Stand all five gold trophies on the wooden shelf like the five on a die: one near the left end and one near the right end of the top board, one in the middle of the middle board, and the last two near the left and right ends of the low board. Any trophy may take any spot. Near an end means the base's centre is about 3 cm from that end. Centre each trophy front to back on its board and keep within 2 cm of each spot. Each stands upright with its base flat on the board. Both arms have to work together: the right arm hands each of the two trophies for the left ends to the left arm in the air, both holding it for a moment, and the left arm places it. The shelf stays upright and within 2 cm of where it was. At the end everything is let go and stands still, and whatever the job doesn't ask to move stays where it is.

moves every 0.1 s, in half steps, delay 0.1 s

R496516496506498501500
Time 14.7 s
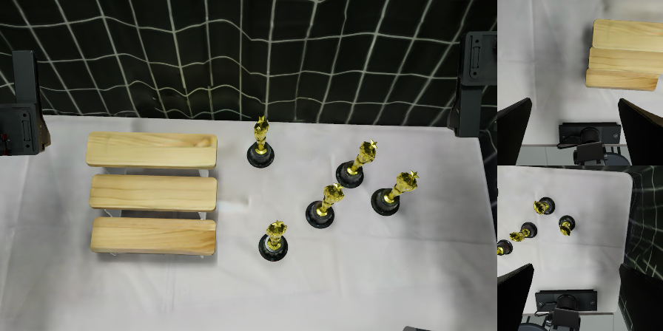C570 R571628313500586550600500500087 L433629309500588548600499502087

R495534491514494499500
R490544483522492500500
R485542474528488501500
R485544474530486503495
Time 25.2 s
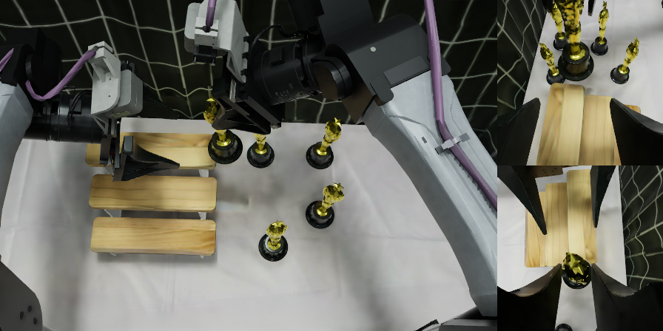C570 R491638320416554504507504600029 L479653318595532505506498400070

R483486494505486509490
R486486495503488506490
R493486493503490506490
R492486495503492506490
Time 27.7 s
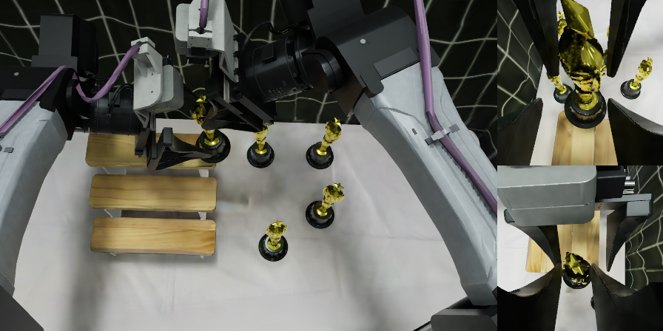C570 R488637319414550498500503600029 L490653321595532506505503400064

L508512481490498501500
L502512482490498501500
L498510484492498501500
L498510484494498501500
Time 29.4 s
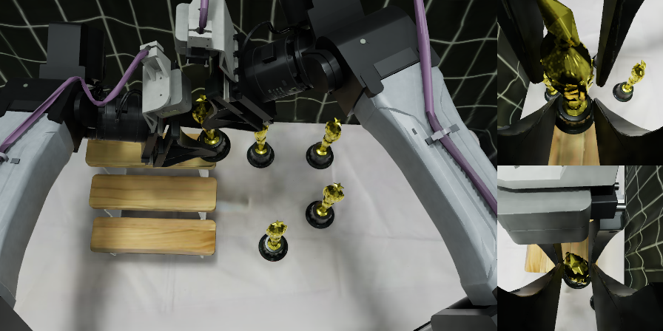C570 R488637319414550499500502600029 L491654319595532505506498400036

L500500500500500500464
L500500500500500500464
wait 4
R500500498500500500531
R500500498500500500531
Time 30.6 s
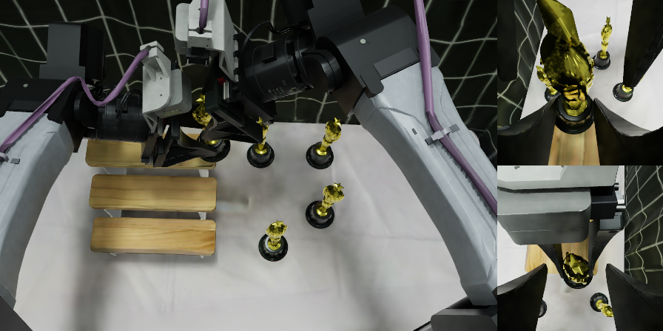C570 R488637319414550499500502600059 L491654319594532505506498400036

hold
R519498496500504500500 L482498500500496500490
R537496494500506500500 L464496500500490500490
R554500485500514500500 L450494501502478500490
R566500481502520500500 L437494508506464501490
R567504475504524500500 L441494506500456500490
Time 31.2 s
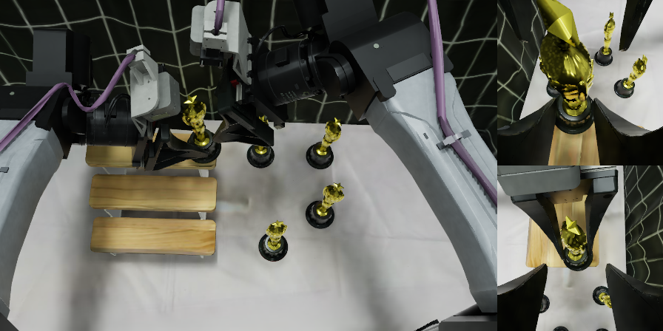C570 R493638318414551502504504600059 L487654319594532512513500401036

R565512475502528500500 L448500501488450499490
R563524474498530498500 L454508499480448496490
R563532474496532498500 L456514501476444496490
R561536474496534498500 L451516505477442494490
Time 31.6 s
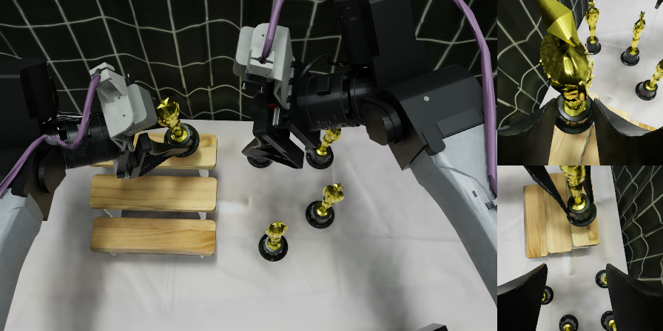C570 R502640315414550515517500598059 L480652319589530535534508406036

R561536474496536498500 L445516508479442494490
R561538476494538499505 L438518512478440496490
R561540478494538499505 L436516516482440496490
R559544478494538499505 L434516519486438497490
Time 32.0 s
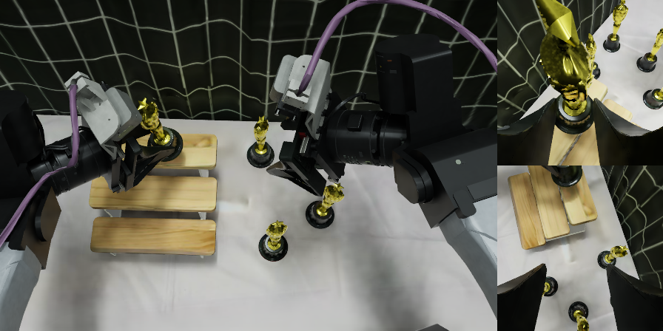C570 R511645311418549530534500594062 L473653319578530556557503418036

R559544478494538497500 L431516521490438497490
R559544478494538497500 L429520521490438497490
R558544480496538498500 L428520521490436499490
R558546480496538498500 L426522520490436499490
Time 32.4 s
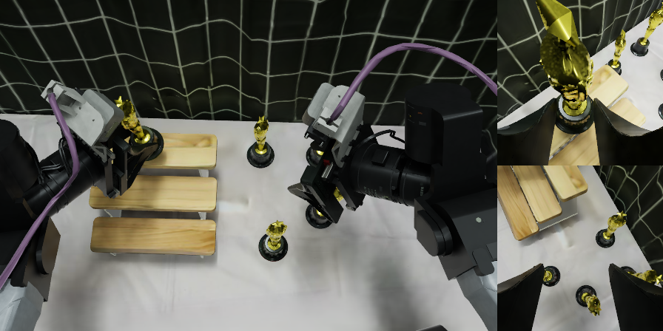C570 R520651306425550543550501586065 L466654320561530573577501436036

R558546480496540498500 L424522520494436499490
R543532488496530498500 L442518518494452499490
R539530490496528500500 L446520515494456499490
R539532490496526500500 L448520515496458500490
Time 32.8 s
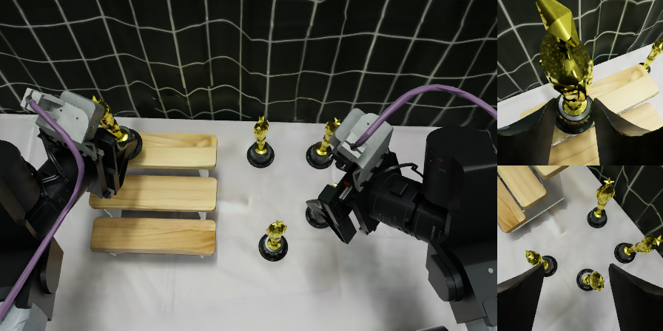C570 R527656303433550555563501577065 L458656322541531586591499458036

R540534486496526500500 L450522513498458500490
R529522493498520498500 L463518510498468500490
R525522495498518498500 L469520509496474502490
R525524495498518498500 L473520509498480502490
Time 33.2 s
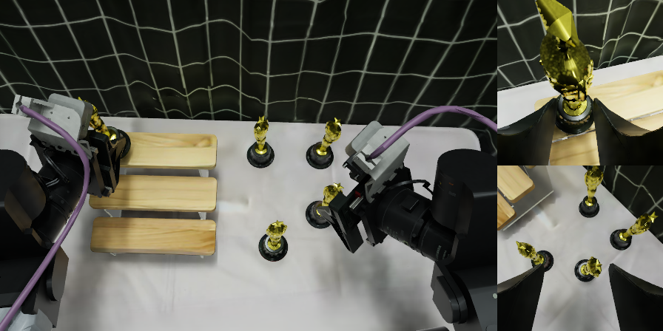C570 R531660301439550561571501570065 L453659323527532591596499472036

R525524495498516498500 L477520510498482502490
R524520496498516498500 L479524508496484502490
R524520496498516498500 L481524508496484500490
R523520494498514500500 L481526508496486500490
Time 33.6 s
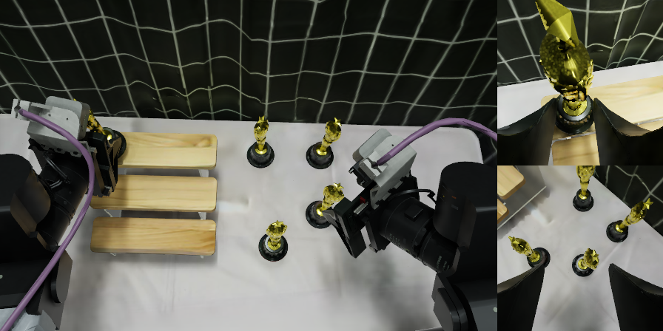C570 R534662300443550565575501566065 L451661323521531593597499478036

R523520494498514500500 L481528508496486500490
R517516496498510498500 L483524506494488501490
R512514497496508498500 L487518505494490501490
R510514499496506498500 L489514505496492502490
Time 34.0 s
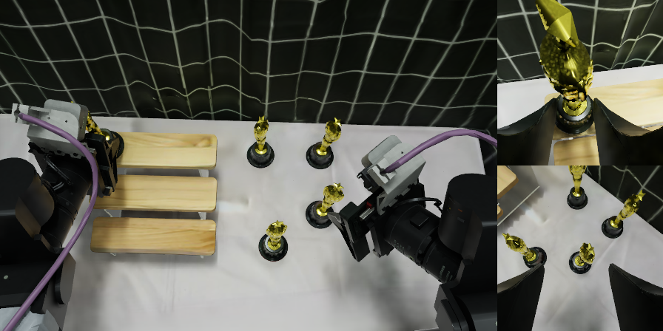C570 R536662299445549568578500563065 L450663324518531593598499481036

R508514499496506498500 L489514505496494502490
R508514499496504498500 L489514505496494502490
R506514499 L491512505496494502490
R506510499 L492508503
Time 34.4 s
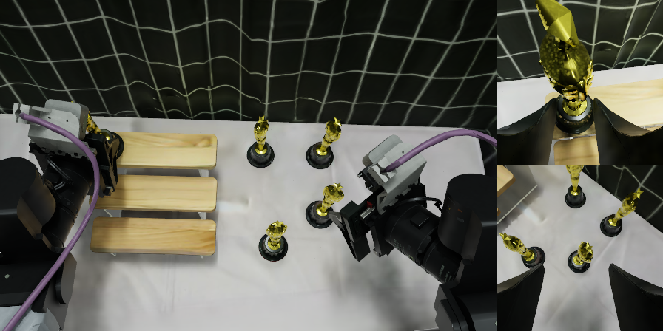C570 R536663299446549568579500562065 L449663324517532593598499483036

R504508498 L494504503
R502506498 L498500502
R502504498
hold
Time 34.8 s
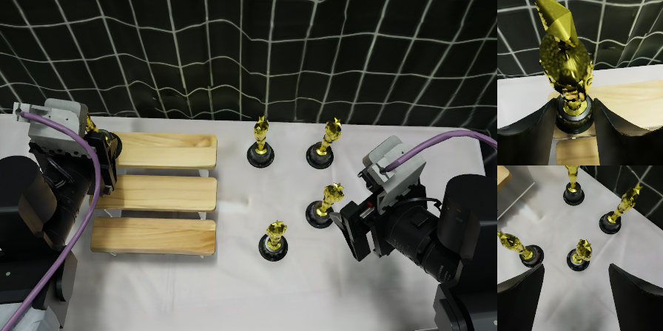C570 R537664299447550569579500561065 L449664324515533593599499484036

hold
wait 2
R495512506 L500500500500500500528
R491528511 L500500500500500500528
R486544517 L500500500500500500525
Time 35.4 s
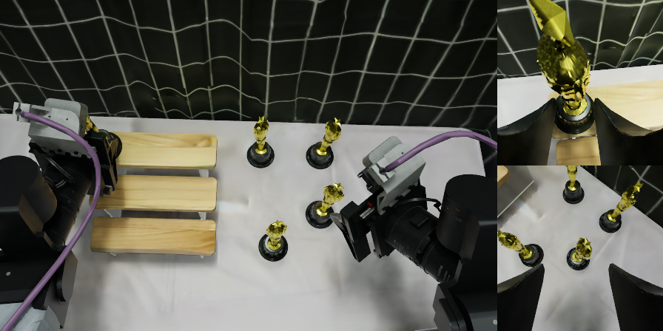C570 R537665300448550569580500560065 L449664324515533593599499485049

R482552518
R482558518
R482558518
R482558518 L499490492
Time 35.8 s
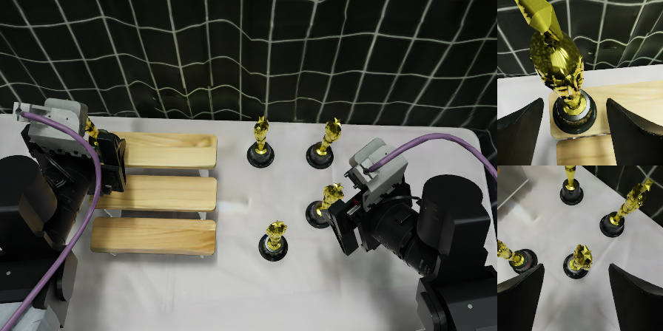C570 R535673303447550569579499561065 L448665324514533593599500485062

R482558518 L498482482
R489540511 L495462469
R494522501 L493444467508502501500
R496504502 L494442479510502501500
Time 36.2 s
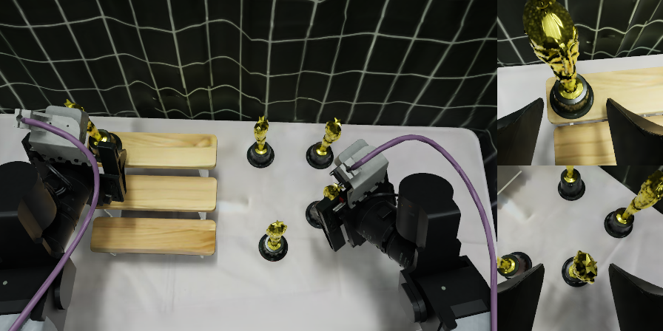C570 R533682305448552568580501561065 L449665320514537592599498485062

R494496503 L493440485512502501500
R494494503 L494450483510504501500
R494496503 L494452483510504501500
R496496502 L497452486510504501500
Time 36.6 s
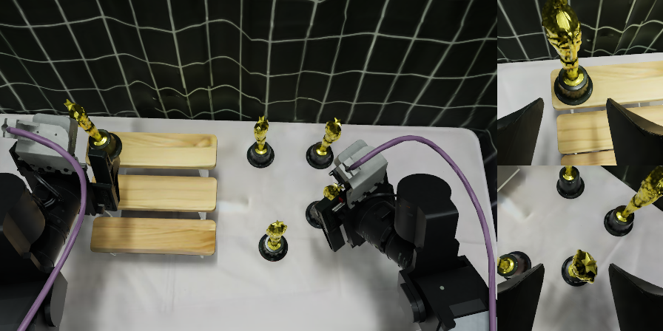C570 R533682305448552568580501560065 L448661316514536592599498486062

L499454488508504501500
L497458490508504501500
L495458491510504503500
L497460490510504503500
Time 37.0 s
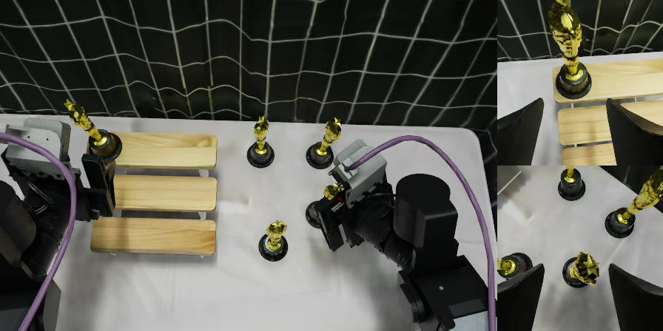C570 R532682305448551568580501560065 L447658313514536592599498486062

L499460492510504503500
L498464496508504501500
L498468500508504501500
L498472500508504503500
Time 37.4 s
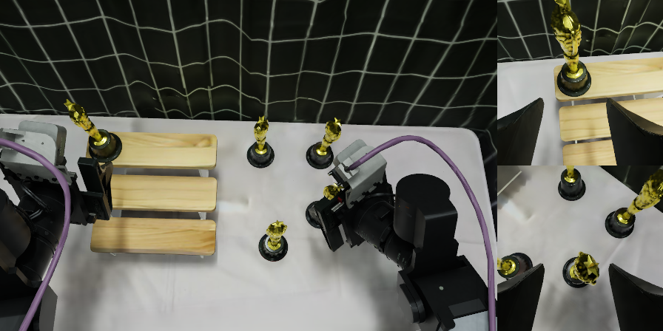C570 R532682305448551568580501560065 L447656312514536592599498486062

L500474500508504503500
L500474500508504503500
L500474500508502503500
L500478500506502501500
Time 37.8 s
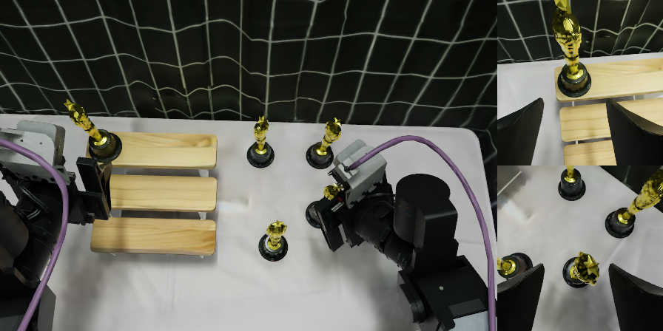C570 R532682305448551568580501561065 L447655312515535593599498485062

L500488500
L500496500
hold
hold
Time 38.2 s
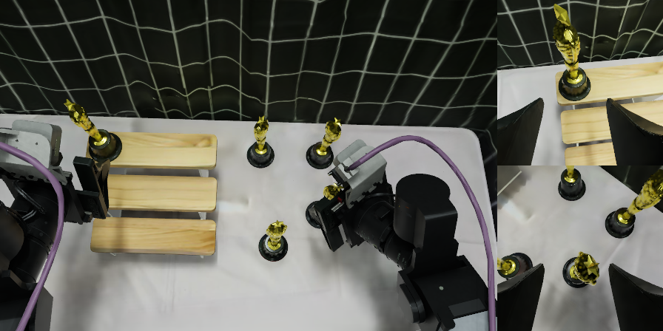C570 R532682305448551568580501561065 L447653312515533593599499484062

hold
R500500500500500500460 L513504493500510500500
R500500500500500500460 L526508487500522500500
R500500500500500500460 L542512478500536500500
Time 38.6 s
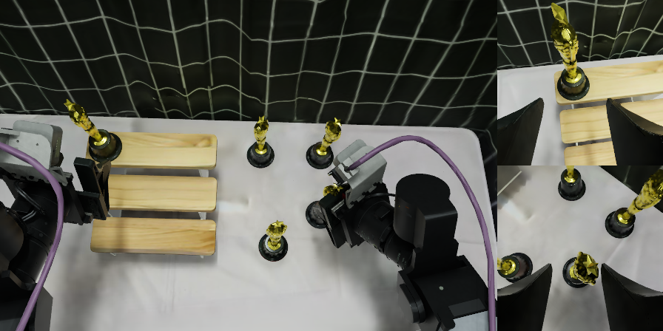C570 R532682305448551568580501560039 L448653312517533593598499482062

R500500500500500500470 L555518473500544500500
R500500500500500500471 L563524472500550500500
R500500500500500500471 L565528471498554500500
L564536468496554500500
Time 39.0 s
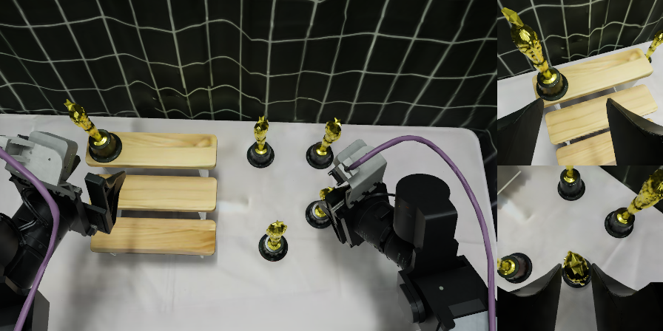C570 R532682305448551568580501560029 L454652308535530589593500463062

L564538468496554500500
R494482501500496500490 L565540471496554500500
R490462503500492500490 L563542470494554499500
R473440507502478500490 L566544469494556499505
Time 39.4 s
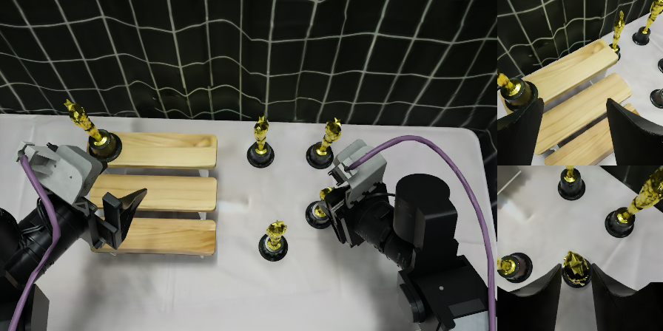C570 R532682305448552567580501560029 L462653305556530577581501441062

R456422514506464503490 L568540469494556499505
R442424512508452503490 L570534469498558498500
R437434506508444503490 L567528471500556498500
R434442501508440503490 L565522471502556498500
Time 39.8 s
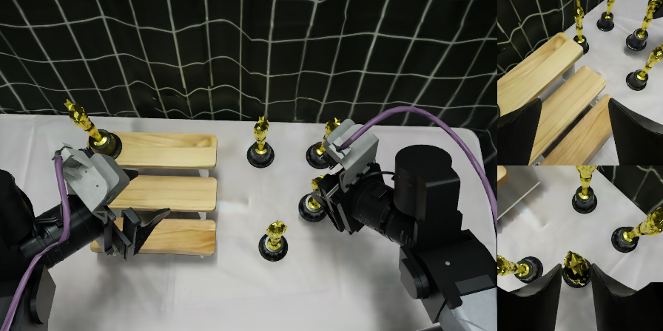C570 R527673307439554559571503571029 L471659301574533559563498422067

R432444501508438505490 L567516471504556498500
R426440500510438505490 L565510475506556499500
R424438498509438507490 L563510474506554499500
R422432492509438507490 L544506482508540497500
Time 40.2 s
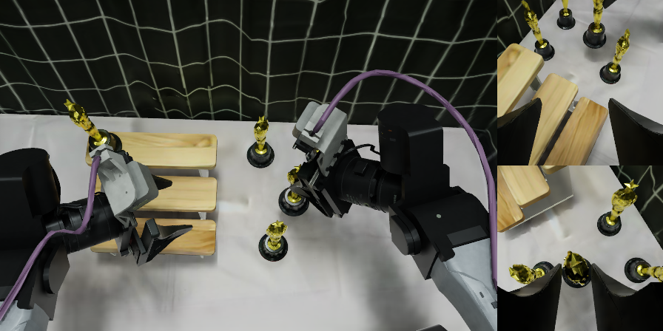C570 R518667308426555539549504587029 L480663298587534536540496409067

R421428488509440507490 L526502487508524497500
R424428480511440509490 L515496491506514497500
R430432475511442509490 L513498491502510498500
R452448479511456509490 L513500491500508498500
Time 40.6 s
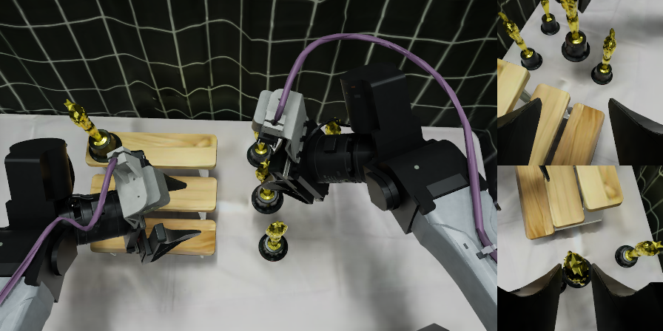C570 R506659307418555516523506597029 L483663297590533528530499405067

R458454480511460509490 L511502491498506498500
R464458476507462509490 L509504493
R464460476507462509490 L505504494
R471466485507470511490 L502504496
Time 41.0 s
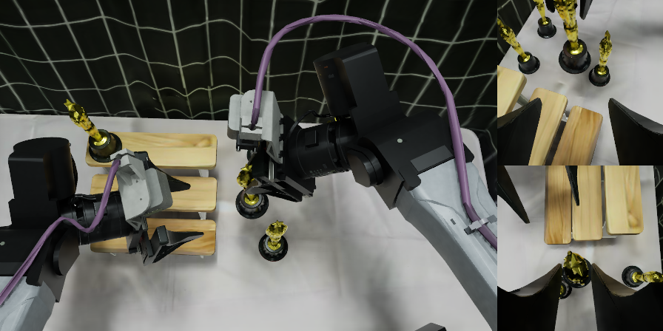C570 R501654303416554500504505600029 L484663296591533526528499404067

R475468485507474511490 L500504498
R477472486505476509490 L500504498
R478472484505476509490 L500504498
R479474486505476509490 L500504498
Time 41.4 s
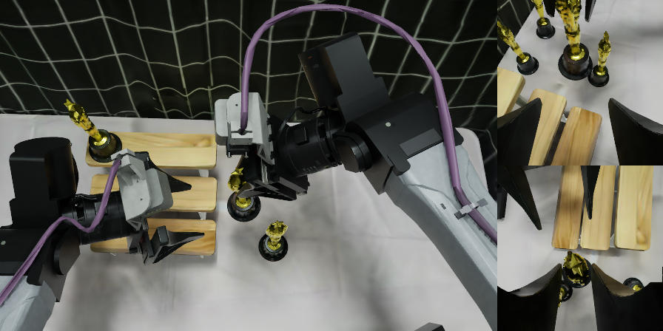C570 R498652301416554492493504600029 L484663296591532525527499404067

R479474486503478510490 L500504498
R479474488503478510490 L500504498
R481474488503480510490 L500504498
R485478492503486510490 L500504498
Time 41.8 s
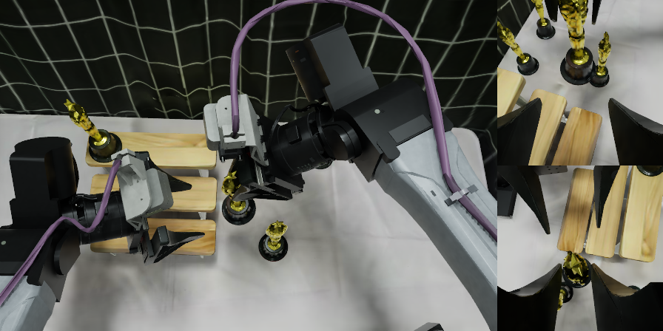C570 R496650299417554485484504599029 L485663296591532525527499404067

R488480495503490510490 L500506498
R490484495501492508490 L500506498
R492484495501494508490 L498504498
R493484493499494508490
